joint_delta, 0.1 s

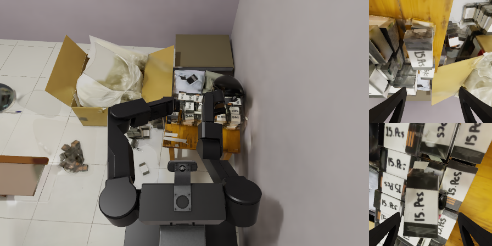R joints -53 -11 -11 -53 13 -77 81, 593 -215 158, 28 -12 -95, -95 -18 -26, 75. L joints 82 -11 -107 66 -63 -50 33, 604 61 140, 41 0 -91, 2 100 0, 69. Camera -142 7 1247, 50 -2 -86, -1 -100 2

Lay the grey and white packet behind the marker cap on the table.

R484502497534493510489502 L500500500500500500500501
